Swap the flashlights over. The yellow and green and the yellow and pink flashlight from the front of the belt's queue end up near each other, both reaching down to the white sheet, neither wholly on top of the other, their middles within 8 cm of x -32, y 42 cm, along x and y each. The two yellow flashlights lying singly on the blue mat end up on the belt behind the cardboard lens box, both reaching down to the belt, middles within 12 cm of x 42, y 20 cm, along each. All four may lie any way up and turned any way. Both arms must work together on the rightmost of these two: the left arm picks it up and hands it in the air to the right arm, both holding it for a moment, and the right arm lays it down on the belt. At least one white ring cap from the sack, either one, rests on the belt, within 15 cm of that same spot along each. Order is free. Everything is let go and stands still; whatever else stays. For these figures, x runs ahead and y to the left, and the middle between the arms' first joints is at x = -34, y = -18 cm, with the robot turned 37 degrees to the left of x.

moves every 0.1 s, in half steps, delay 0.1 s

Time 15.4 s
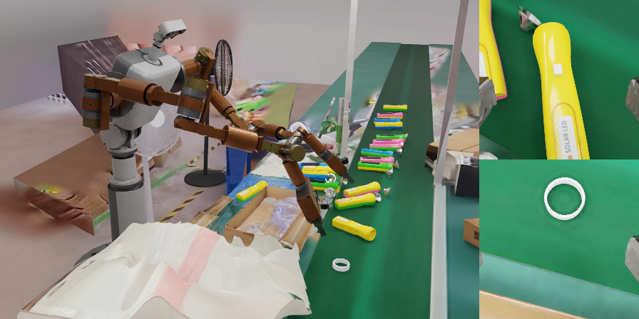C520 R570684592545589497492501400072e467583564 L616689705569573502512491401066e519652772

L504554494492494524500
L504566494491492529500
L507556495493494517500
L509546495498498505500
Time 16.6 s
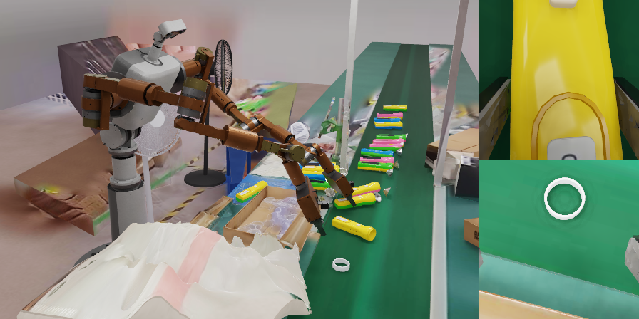C520 R570684592545589497492501400072e467583564 L620713703556583500519488403046e521643763

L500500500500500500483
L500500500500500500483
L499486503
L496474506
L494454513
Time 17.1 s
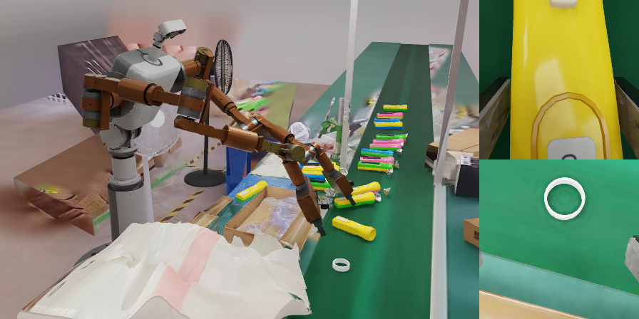C520 R570684592545589497492501400072e467583564 L619711703556583500518488402046e521644765

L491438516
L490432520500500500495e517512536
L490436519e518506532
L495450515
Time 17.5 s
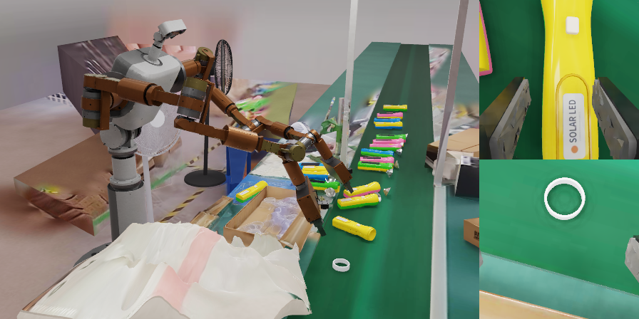C520 R570684592545589497492501400072e467583564 L618696707556583500518487402030e523647770

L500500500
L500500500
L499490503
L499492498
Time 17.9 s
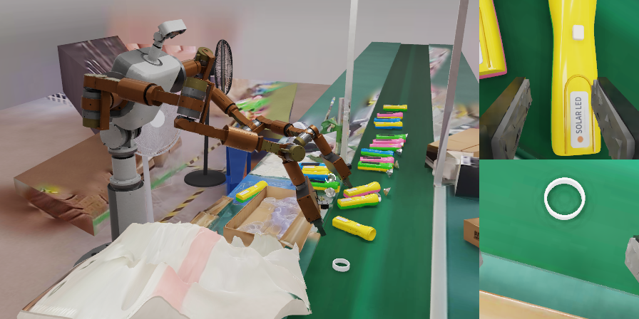C520 R570684592545589497492501400072e467583564 L617694707556583500518488402030e524647772

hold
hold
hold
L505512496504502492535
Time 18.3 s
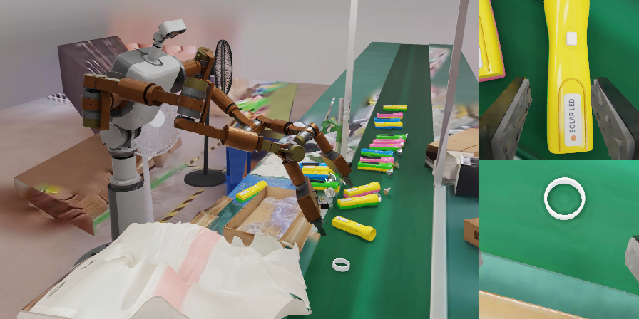C520 R570684592545589497492501400072e467583564 L617694707556583500518487402029e524647772

L512524491505506485535
L514532493507506485516
L514532491507506485500
L512534491506506487500
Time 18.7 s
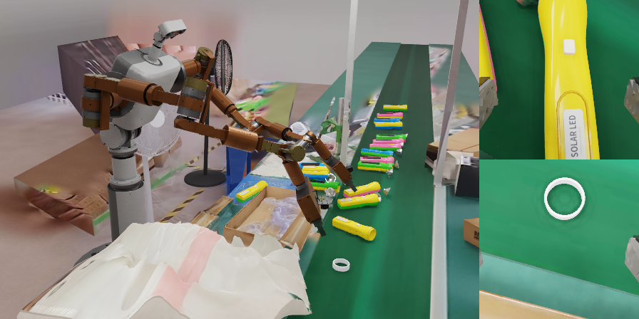C520 R570684592545589497492501400072e467583564 L621699705565576501513490401065e522649771

L512540493505504490500
L513544495
L513546495
L512544498
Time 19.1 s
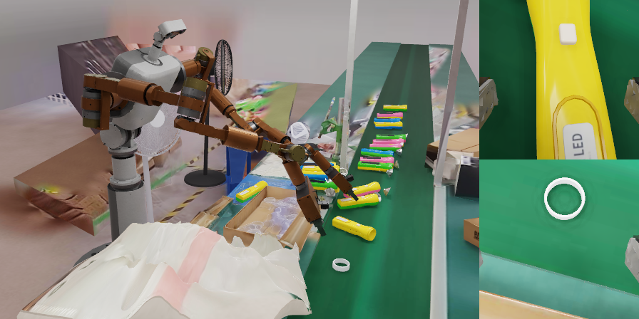C520 R570684592545589497492501400072e467583564 L623709705568573502511492401065e520649769

L511536496
L506520498500500500464
L501504497500500500464
L500500500500500500482
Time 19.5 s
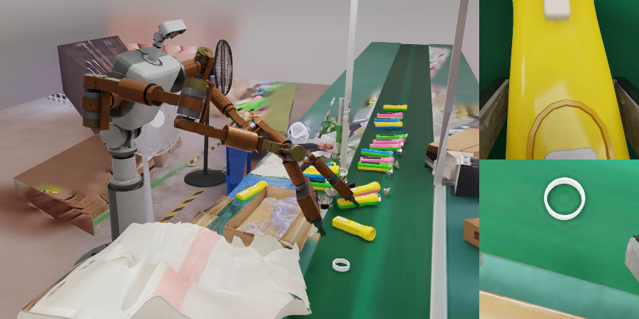C520 R570684592545589497492501400072e467583564 L624714704568573501511492401047e519647766

L500498500500500500482
L500500500500500500482
L497486499
L493472498
L487454500
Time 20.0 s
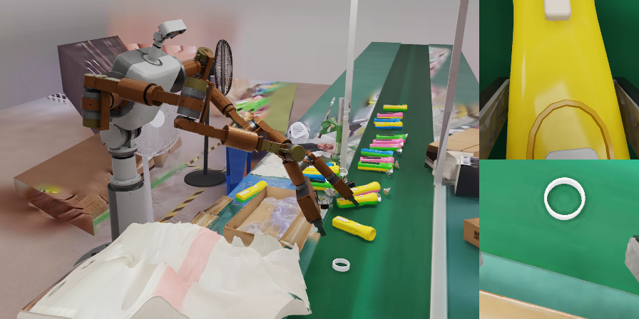C520 R570684592545589497492501400072e467583564 L624711704568573501511492401047e520647767

L481438500
L481434500
L481434500e514502522
L485448501e515496518
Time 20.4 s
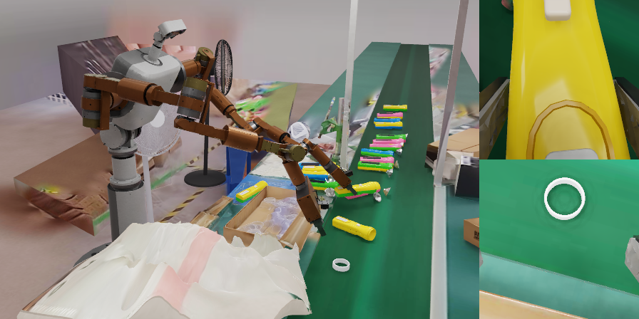C520 R570684592545589497492501400072e467583564 L620697703568573501511491401047e521649771

L491462499
L496482499
L500494500
hold
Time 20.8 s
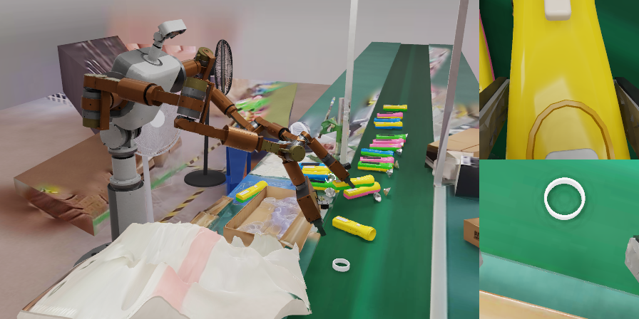C520 R570684592545589497492501400072e467583564 L618693704568573502511492401047e522650773

hold
L488494515500498500490
L479486531500496500490
L463476556500492500490
L449470576500488500490
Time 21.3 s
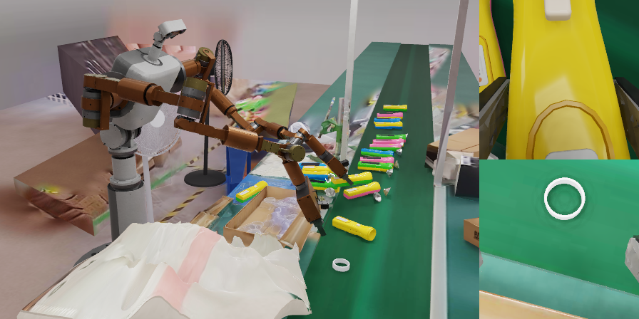C520 R570684592545589497492501400072e467583564 L614689710568573503514491401047e522653778

L438462588500484500490
L434458599500482500490
L432462601500482500490
L430466602500482500490
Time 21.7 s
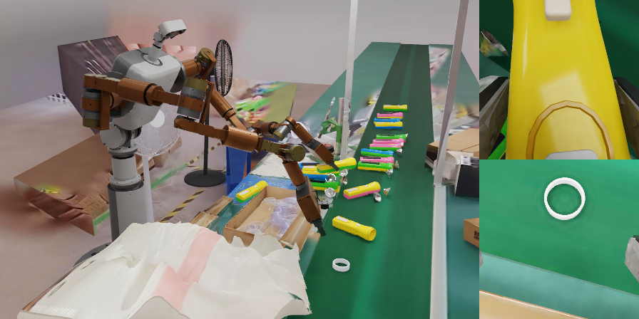C520 R570684592545589497492501400072e467583564 L601680729568573512526492404047e518662790

L429474602500484500490
L427482603500484500490
L427502605501482502490e451548546
L427514605500482500490e441550549
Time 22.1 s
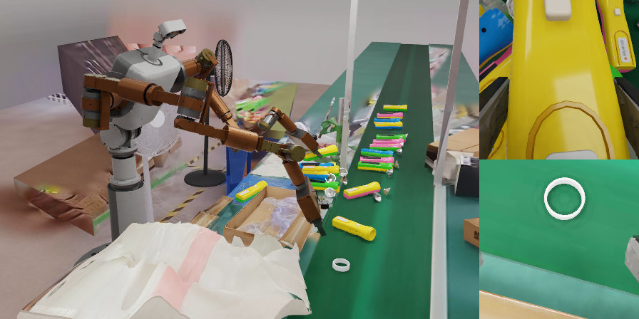C520 R570684592545589497492501400072e467583564 L586675752566573521538491408047e512671801

L425524604500484500490
L425530604501484502490
L427530605501484502490
L426530606500484500490
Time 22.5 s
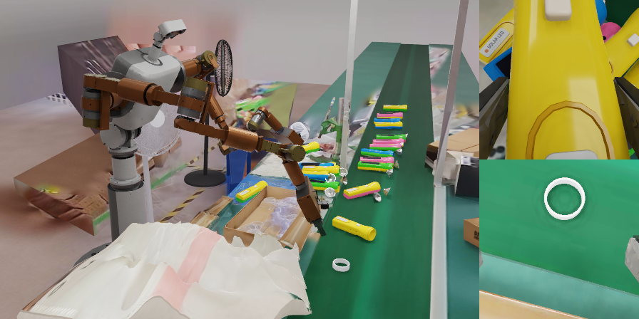C520 R570684592545589497492501400072e467583564 L570681773562573528549492413047e499680813

L426530606500482500490e419534563
L425530604501482502490e412532562
L424530602501484502490
L425530604500484500490
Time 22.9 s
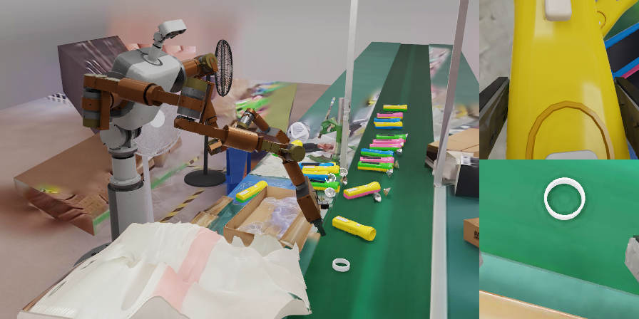C520 R570684592545589497492501400072e467583564 L555686795558573536560492420047e483685827

L433544597500482500490
L438558586501482502490e393508564
L458568555501488502490e404504541
L477576530501490502490
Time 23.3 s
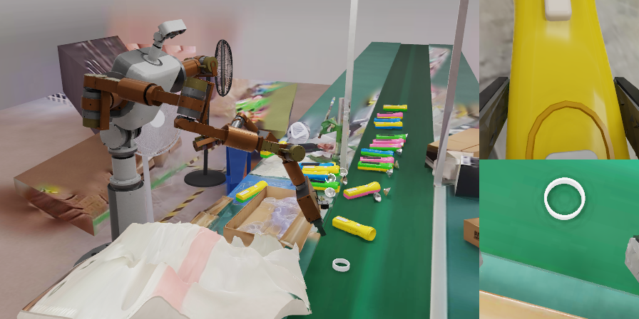C520 R570684592545589497492501400072e467583564 L543697812553573543569492428047e467687840

L491558512
L495540504
L498528501
L500524500
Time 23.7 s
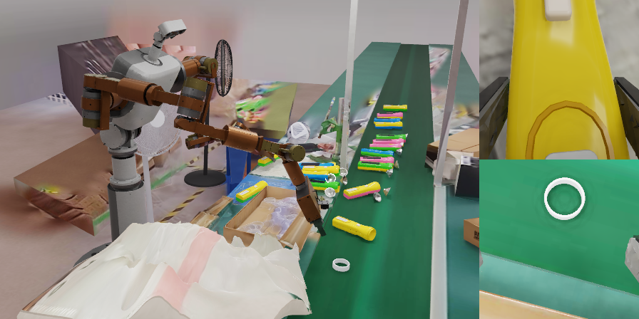C520 R570684592545589497492501400072e467583564 L542707813552573544571492430047e458687843

L500514500500500500517e482502498
L498504501500500500517e485502495
L498500501500500500507
hold
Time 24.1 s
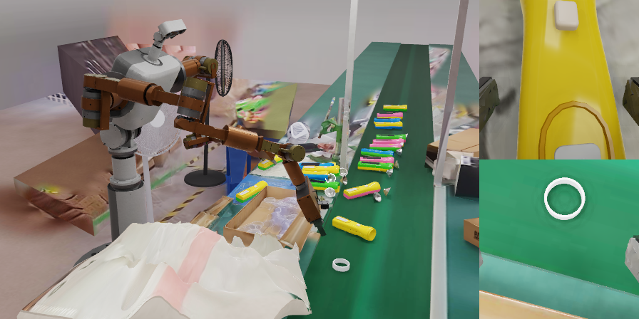C520 R570684592545589497492501400072e467583564 L542709813552573544571492430063e456687843

hold
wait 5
L499480503501500497500
L499458503503498497500
L496432499507496495500
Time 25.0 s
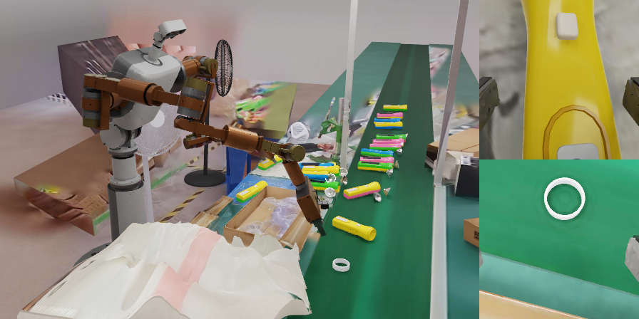C520 R570684592545589497492501400072e467583564 L541705814552572546571493430063e458687842

L494414496509498495500
L493434479515514499500
L493458464522530501500e512500491
L487478447525542506500e499500498
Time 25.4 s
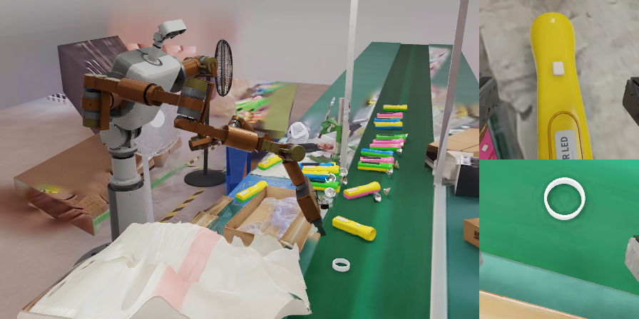C520 R570684592545589497492501400072e467583564 L540691810558566548563500423063e464687839

L482492434525550510500
L483494430527552509500
L484494431529550509500
L482496434528548513500e510500488
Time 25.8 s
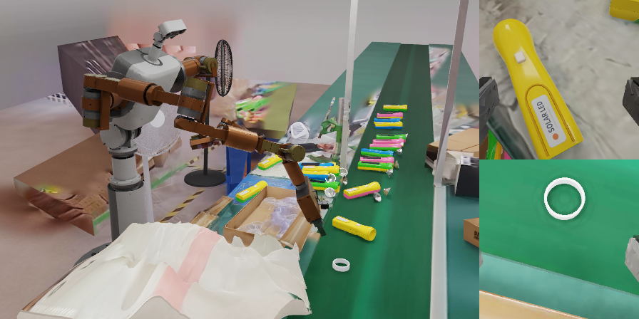C520 R570684592545589497492501400072e467583564 L536689796569562537530522407063e467687838

L485496435527546516500e510502480
L483496436528544524500
L483494436528542530500
L484494431523544541500
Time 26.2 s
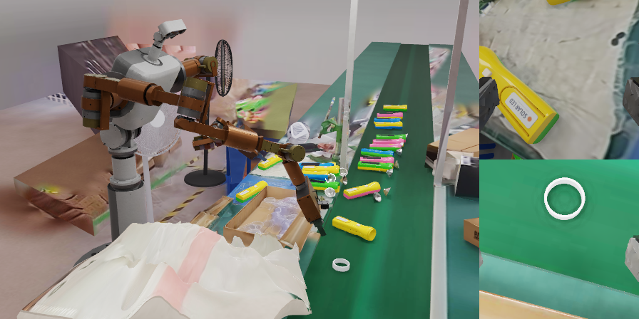C520 R570684592545589497492501400072e467583564 L533689783568568527492544410063e472687831

L483494430521546548500e535498404
L482492428520550537500e529496421
L482492428520556527500
L483494430517560528500
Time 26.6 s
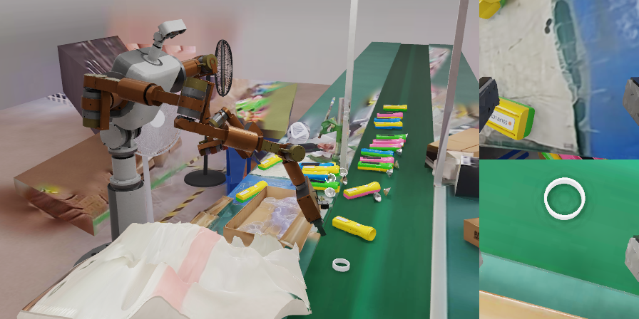C520 R570684592545589497492501400072e467583564 L528688768554583516446548431063e480686816

L483494430512560532500
L481494430507562531500e522490449
L481492430502562529500e518490455
L482494432500562519500
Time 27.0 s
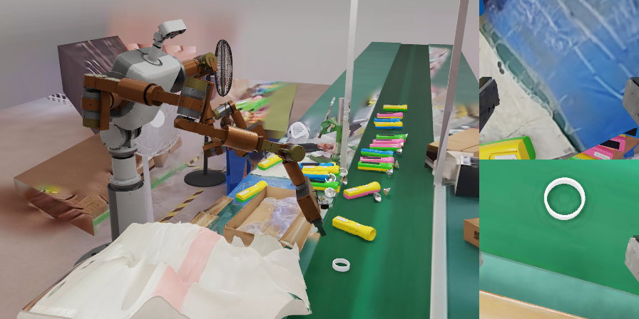C520 R570684592545589497492501400072e467583564 L524687753537593500412535468063e486684807

L486492437502562510500
L483494442504558516500
L484494444506556523500
L484494438512556521500
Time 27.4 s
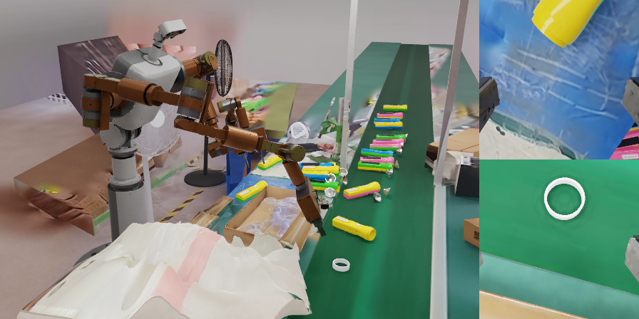C520 R570684592545589497492501400072e467583564 L520686741521597488403523512063e493680800

L484492433517556517500
L480492428517556517500
L478490423517556517500
L482490434516548514500
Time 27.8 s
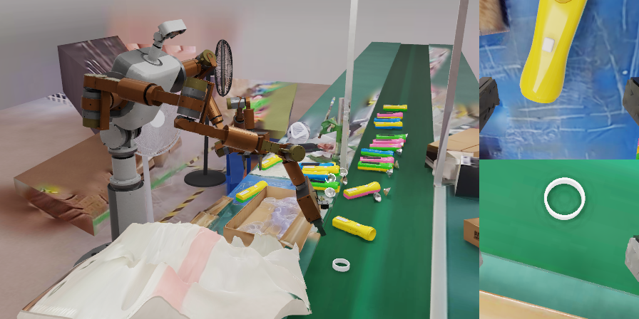C520 R570684592545589497492501400072e467583564 L516685726504600495415506553063e501673788

L487492445512538510500
L494496470506520504500e526474478
L499496492e517490500
hold
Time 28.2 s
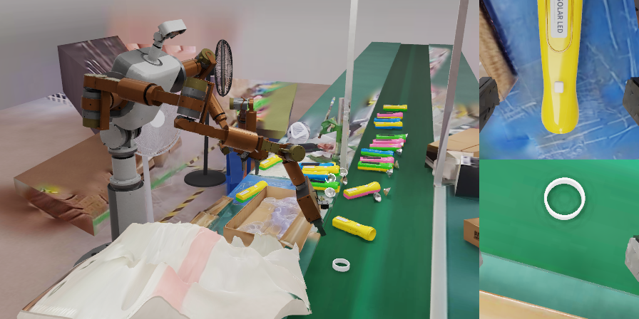C520 R570684592545589497492501400072e467583564 L514684719499600500426499567063e505668780

hold
hold
L500518500
L500536500
L500556500
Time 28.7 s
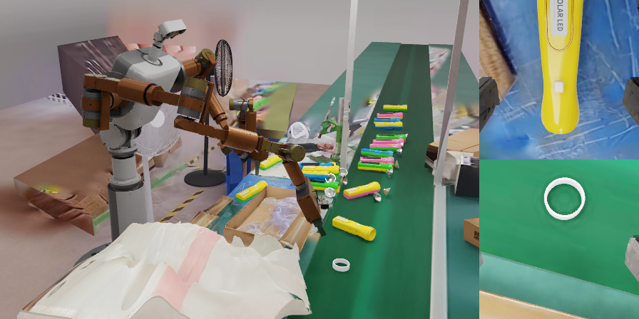C520 R570684592545589497492501400072e467583564 L514687719499600500426500567063e505669783

L499570498501502502500
L498566501e503514537
L498554501e505510532
L498548501
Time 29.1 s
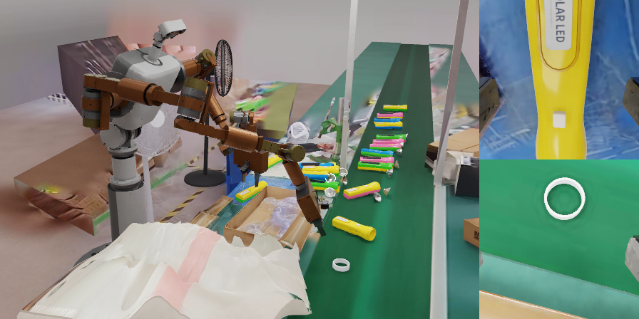C520 R570684592545589497492501400072e467583564 L514700719499600500426499567063e504672789

L498548501
L498544501
L500540500
L500522500500500500465
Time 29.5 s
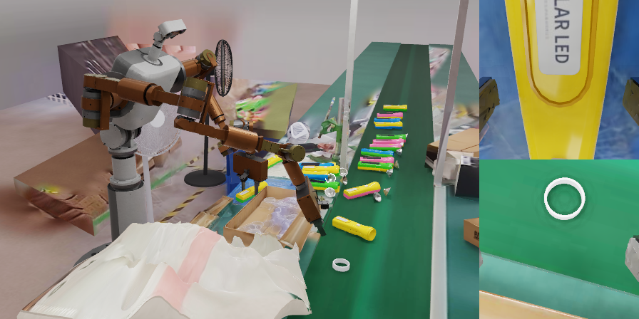C520 R570684592545589497492501400072e467583564 L514709718499600500426499568063e503673792

L498506501500500500465
L498500501500500500484
L500500500500500500484
L500500500500500500484
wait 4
L505480496
L507460491
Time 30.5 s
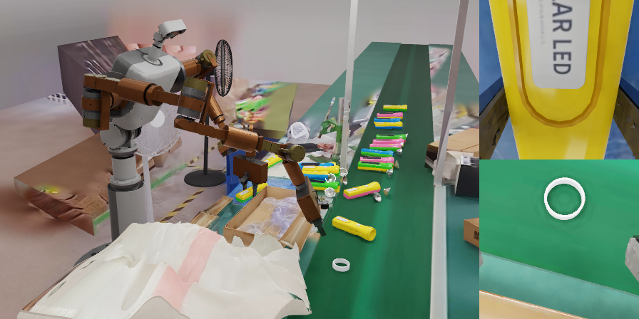C520 R570684592545589497492501400072e467583564 L513710718498600501426498567045e504673791

L511438483
L512422481
L512426481500474500490e520470456
L509440484500448500490e507478459
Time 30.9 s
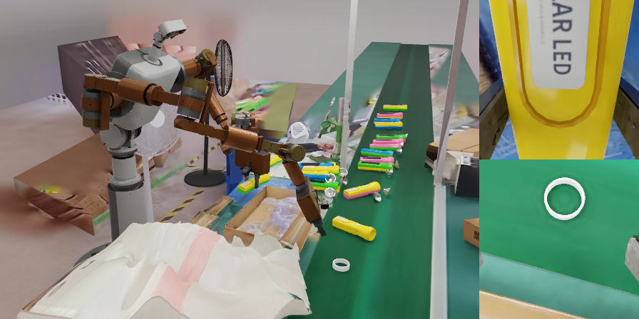C520 R570684592545589497492501400072e467583564 L516695715498600501421498561045e506669784

R493496517499498498500 L512446485500442500490
R486490537 L515448484499442498490
R473478567500496494500 L527458486499440498490
R464472589499492492500 L538468486498440501490e515478477
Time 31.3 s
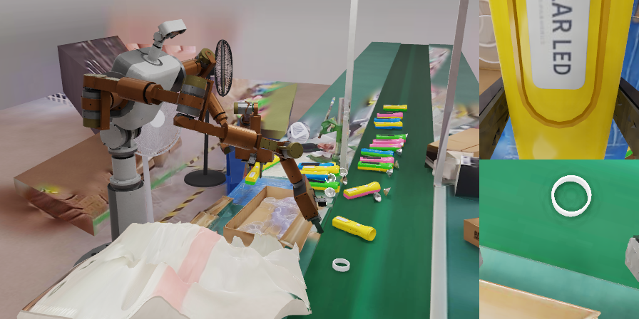C520 R566682599547588497492500400072e467580564 L519685712499600500402499520045e507665777

R456466607500490489500 L551480488498440501490e526476489
R454462614500490487500 L562488490500440500490
R452462620500488487500 L565492491500440500490
R452462620500488487500 L565492491500440500490
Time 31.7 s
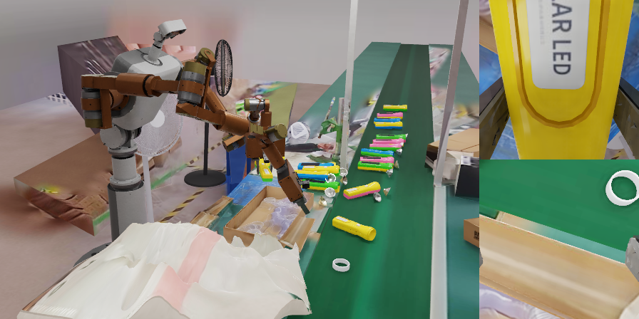C520 R557674623555584501499502400072e468572568 L532682710499600500403499474045e510660773

R451464618500488487500 L562494490500440500490
R452464620498488490500 L562494490500440500490e530474494
R452464620498490490500 L557494492500440500490e531474497
R453462621500490487500 L556492495500442500490
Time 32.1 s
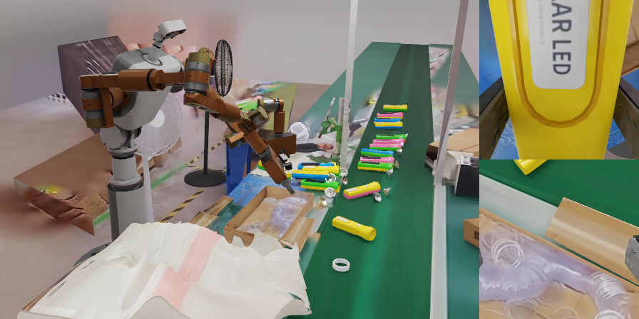C520 R546667647561579504506501400072e473568578 L545681709499600500425499434045e513656770

R467470625500490487500 L553494494500442500490
R479478629500490489500 L554494491500440500490
R499488632500492494500e539526596 L558494490500440500490
R514496633e539532607 L562492490499440498490e529464492
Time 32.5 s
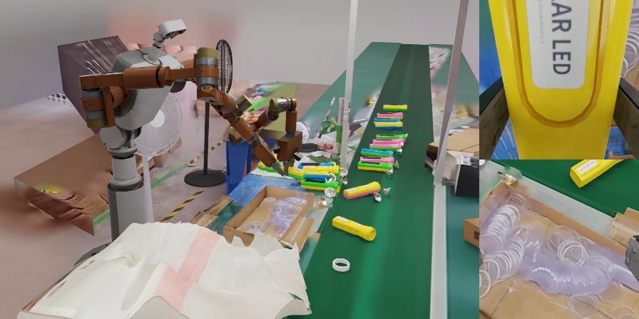C520 R542662674566574508512500401072e480569594 L556681707499600500462500408045e517650767

R523504623 L569492490499440498490e534458494
R524506615 L574492492500440500490
R519506582 L563492492500450500490
R513506559 L552492492500460500490
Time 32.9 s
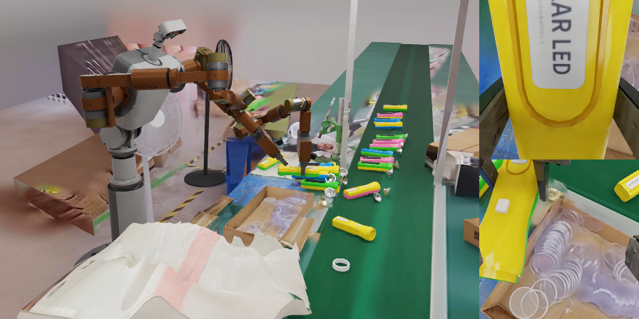C520 R547662697566574509513500401072e486574612 L570680705499600500504500400045e522643765

R506504530 L528494496500478500490
R503500508 L508496499
hold
hold
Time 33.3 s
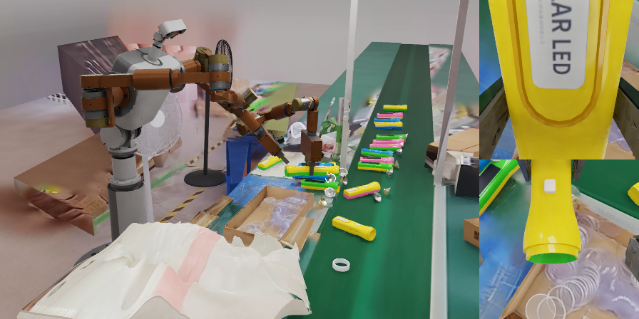C520 R549663700566574509513500401072e487576618 L574679704500600500513500401045e524639763

R511514502
R523526504
R532540507500498500492
R539548509502498499492
R535544509
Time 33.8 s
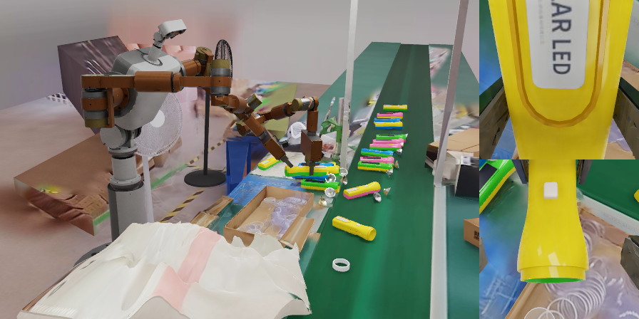C520 R555670701567574509513501401065e487581620 L574679704500600500513500401045e524639763

R530538506
R525532506
R523530504
R511518502500500500463
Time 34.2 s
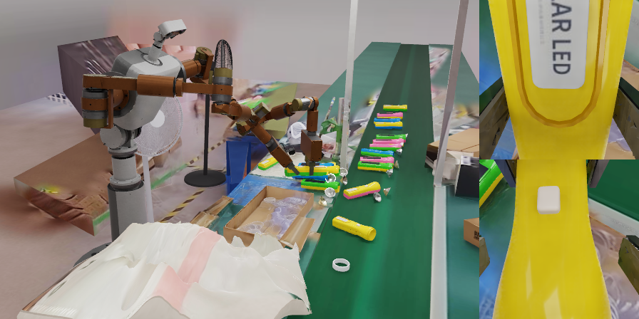C520 R561677702567574510513501401065e487587622 L574679704500600500513500401045e524639763

R503506501500500500463
R500500500498500501480
R500498500498500501481
R500500500500498500481
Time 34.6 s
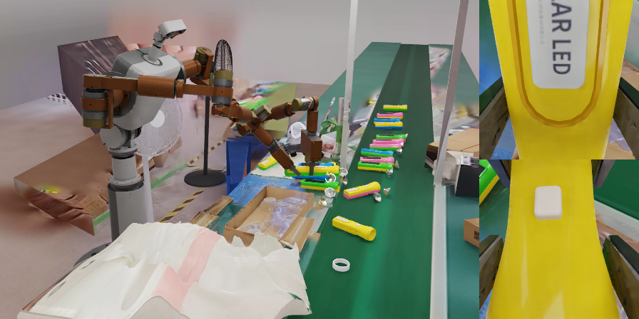C520 R562678702566574509513501401047e487588623 L574679704499600500513500401045e524639763

hold
hold
hold
hold
L500500500500500500522
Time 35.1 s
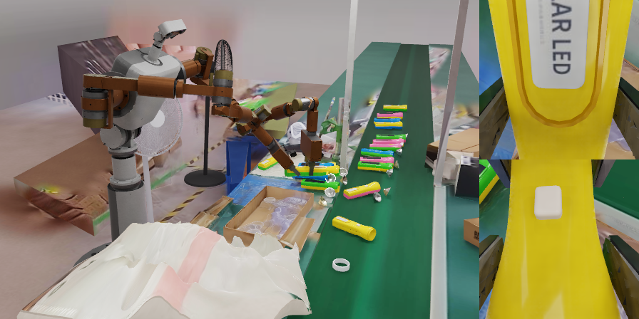C520 R562678702566574510513501401047e487588623 L574679705499600500514500401045e524639763

L500500500500500500522
L499500498500500500510
hold
hold
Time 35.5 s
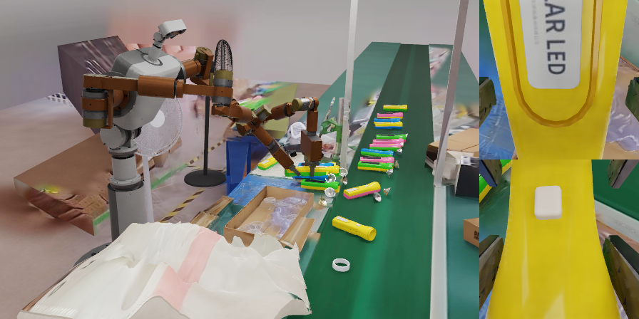C520 R562678702566574510514500401047e487588623 L574679704499600500514500401066e524639763

hold
L500488500
L500476500
L500458500
L502444499
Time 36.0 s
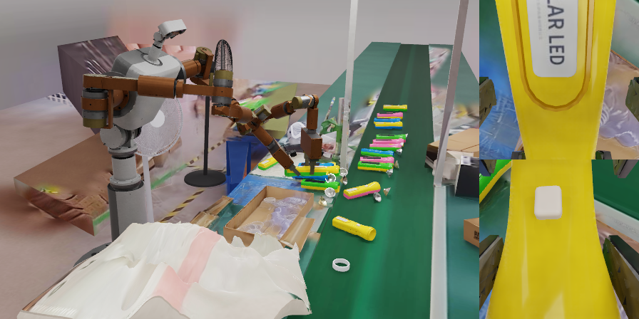C520 R562678702566574510514501401047e487588622 L574675705499600500513500401066e525637763

R507500483 L517438507499500496500
R515502465 L528436513497500492500
R525506434500504500490 L553476528498500488500
R534508411500506500490 L573516537498498484500e528512547
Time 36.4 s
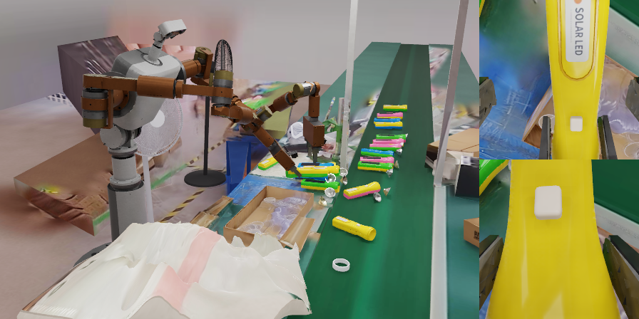C520 R564678696566574510514501401047e487588617 L580663707505600498513497401066e529634765

R541508391498508501490 L578534546498496482500e524524555
R545508384498508501490 L578536546497498480500
R547510379500508500490 L577536542497498480500
R546510379500506500490 L576536545498498482500
